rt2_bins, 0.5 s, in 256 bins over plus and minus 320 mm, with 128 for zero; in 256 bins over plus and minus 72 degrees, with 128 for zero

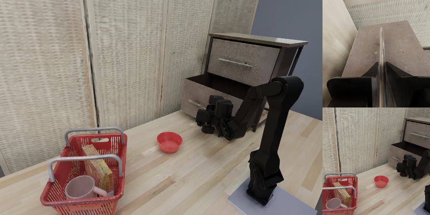R 366 -163 139, 82 -57 -11, 3 -15 99, 12. Camera -85 542 536, 67 -59 -45, -64 -77 6

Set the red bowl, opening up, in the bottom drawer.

0 120 153 128 130 140 144 136
